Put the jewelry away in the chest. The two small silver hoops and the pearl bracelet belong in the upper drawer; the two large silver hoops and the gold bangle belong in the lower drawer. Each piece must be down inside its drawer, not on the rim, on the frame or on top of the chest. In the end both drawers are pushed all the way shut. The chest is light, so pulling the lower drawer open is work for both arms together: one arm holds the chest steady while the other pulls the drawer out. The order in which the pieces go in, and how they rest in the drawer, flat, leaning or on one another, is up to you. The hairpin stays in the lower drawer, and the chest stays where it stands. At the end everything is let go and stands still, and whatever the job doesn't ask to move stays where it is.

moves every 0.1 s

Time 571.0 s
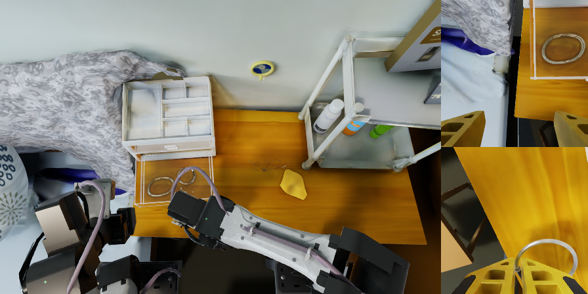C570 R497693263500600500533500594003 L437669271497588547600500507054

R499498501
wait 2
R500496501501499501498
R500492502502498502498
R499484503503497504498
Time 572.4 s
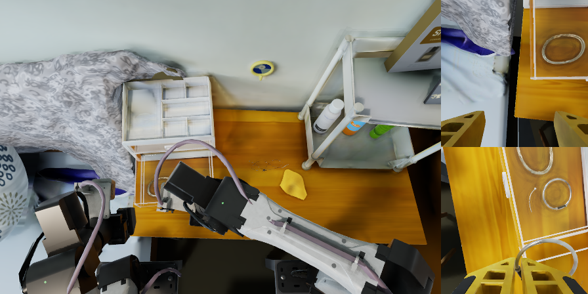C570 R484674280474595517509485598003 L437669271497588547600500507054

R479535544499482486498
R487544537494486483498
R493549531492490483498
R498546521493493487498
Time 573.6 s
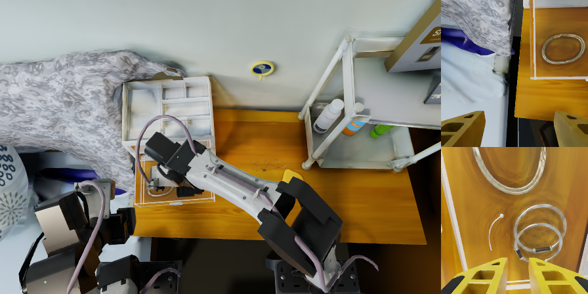C570 R478694295492599507493492599016 L437669271497588547600500507054

R509519500497499496500
R508516500497499497500
R505510499
R500490501499504501500
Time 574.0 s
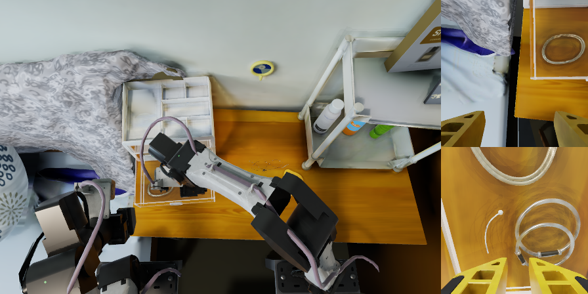C570 R480698295495600505492494600016 L437669271497588547600500507054

R496473503500509503500
R499449506501518507500
R499427510503525512500
R517421507505534516500 L515503503496500502500
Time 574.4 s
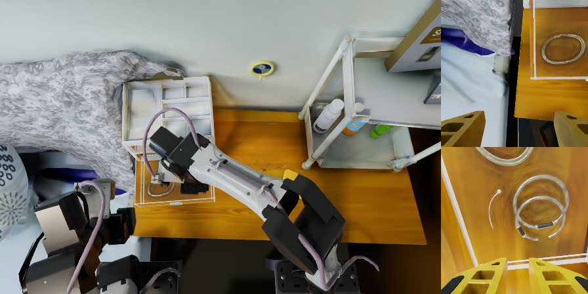C570 R483692295498600503503497600016 L437669271497588547600500507054

R531423502506540519500 L529506507492500504500
R551439493503542516500 L544517510493496504500
R562456487500541513500 L546527511496488506500
R565470486498537511525 L542539509503483504500
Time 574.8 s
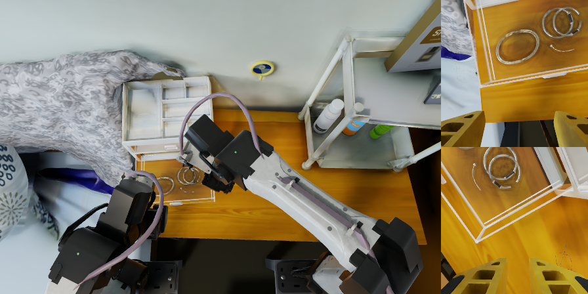C570 R500670294484598515545494589022 L458673274502591541600502490054

R564475487498534510525 L535551503507481503500
R551482489498525507511 L523552497510482501500
R538487489498517504500 L516549495513485501500
R520493491498510503500 L502537497514487501500
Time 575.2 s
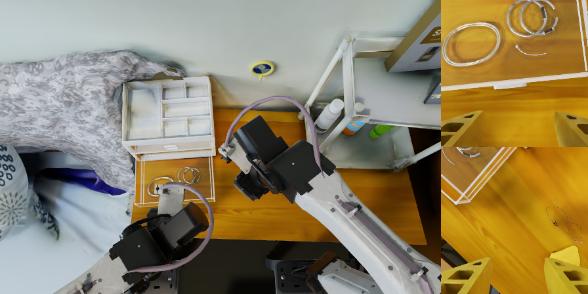C570 R517666291483597518566498575040 L471688274501587549600500499054

R509495493499506502500 L491527500514489501500
R503495495499503502500 L486516502510491502500
R502494495500503502500 L488508502507494503500
R502494495500503502500 L490506501504497504500
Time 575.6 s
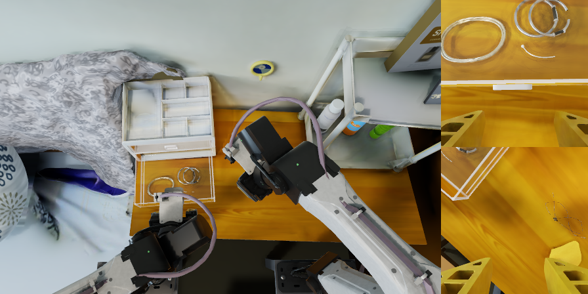C570 R518666291483597518568498573040 L470691274498583556600498506054

R501494496500502502500 L492507499503499504500
R501495497 L492507498502499504500
R500497498 L492508498501500504500
R500498499 L493506499501500503500
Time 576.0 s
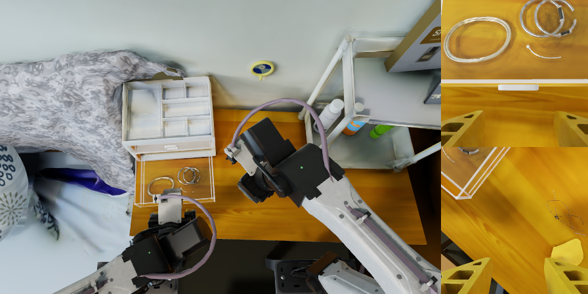C570 R518665290482597518569499573040 L469692274496582557600500507054

L496504499
L498501500
hold
hold
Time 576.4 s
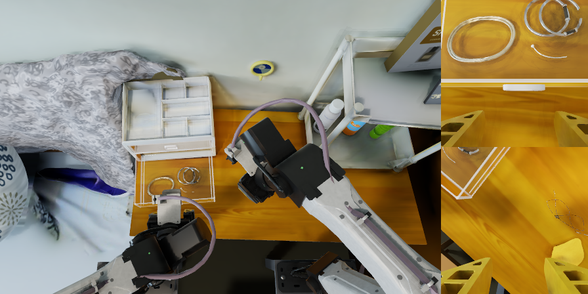C570 R518665290482597518569500572040 L468693274495581558600501508054

hold
hold
L501501511504500500500
L501500523509500500500
L495501536514500504500
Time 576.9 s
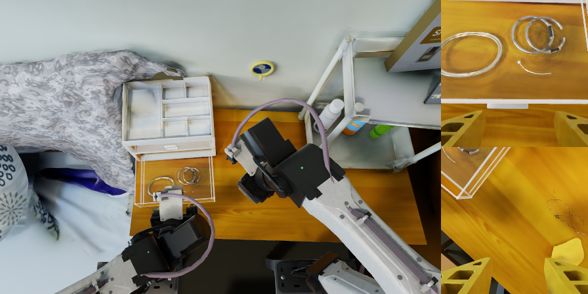C570 R518665290482597518569500572040 L471692280500576565599493508054

L488503544515501508500
L485504549515502510500
L485505550514503512500
L484508548512503514500
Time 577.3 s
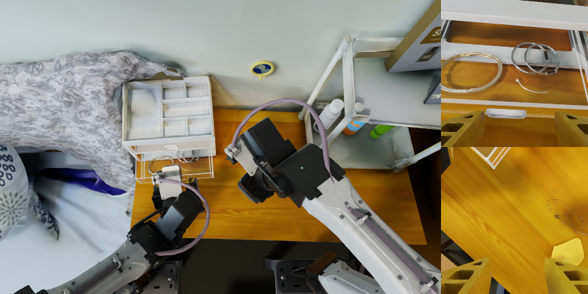C570 R518665290482597518569500572040 L469691299497558582599490510054

L486510545510504514500
L489512533505504512500
L492512524501505510500
L496509520500505507500
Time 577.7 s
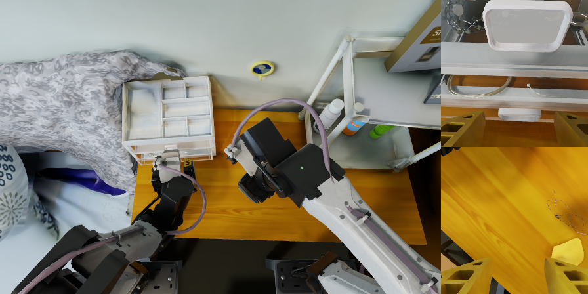C570 R518665290482597518569500572040 L466693311493548587599498510054

L499505521500504504500
L502503516499504502500
L506498513501503500500
L507495511501503499500
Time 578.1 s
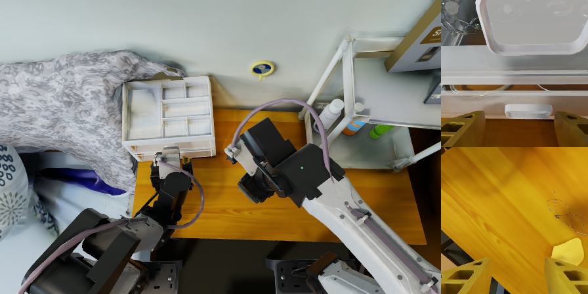C570 R518665290482597518569500572040 L464695313492548587600502508054

L506496510
L506495510
L506496509
L505497507
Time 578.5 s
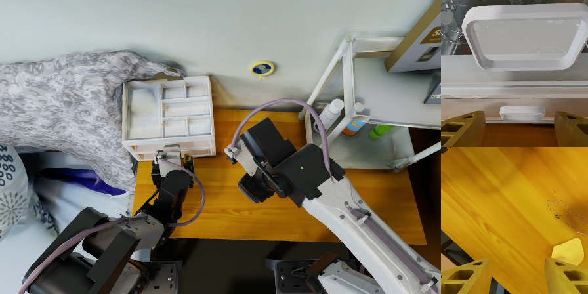C570 R518665290482597518569500572040 L465695314493548588600501507054

L503499504
L503499504
L502499503
L501499501
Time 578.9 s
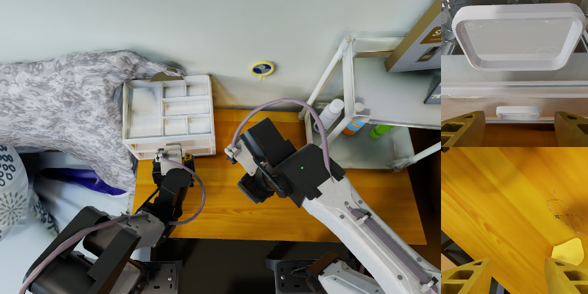C570 R518665290482597518569500572040 L466695315494548587600501507054

hold
hold
hold
L501498488
L503497476
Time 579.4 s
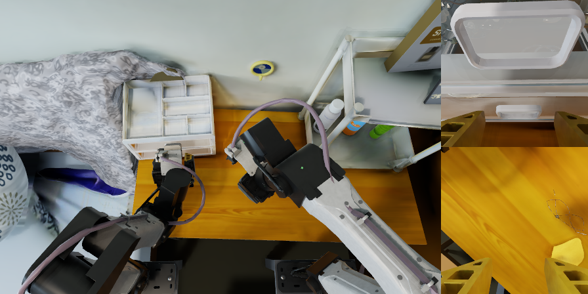C570 R518665290482597518569500572040 L467694314495548587600501505054

L502486465496499499500
L499480457490497499500
L498470467493495496500
L502466483498495493500
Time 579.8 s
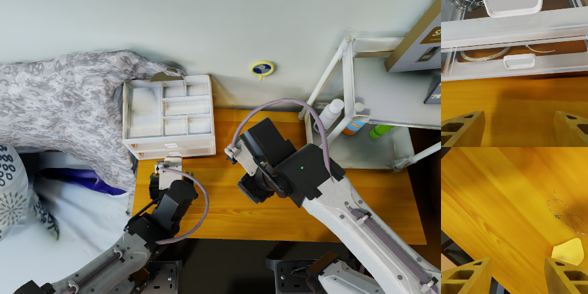C570 R518665290482597518569500572040 L466689301494561579600506503054

L503476495502495493500
L502488498503496495500
L500497498502497497500
L498499498501497499500
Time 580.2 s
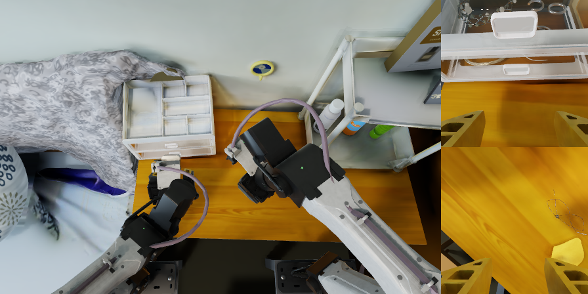C570 R518665290482597518569500572040 L467685301495561579600501505054

L498499498
L499499498
L499498499
L498499499
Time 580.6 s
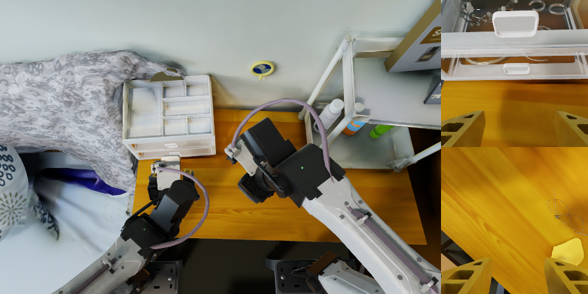C570 R518665290482597518569500572040 L467685300495560580600500506054

L498499500
hold
hold
hold
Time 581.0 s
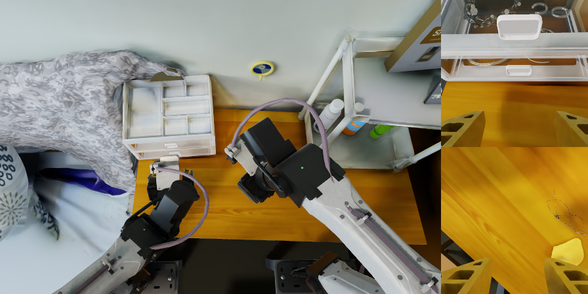C570 R518665290482597518569500572040 L467685300494560580600500507054

hold
hold
hold
hold
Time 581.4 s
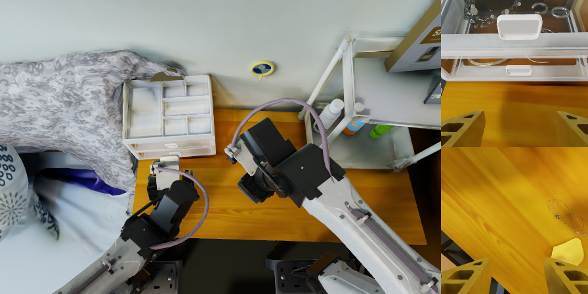C570 R518665290482597518569500572040 L467685300494560580600500507054

hold
hold
hold
hold
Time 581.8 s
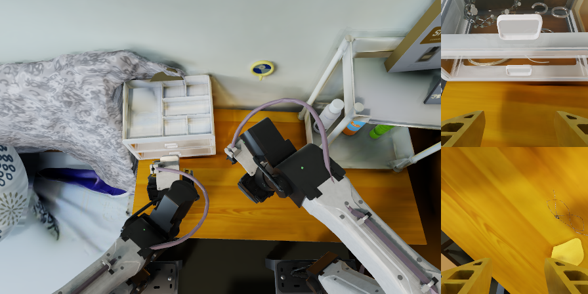C570 R518665290482597518569500572040 L467685300494560580600500507054

hold
hold
hold
hold
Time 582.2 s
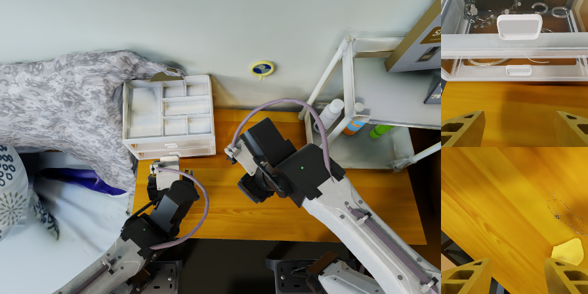C570 R518665290482597518569500572040 L467685300494560580600500507054

done
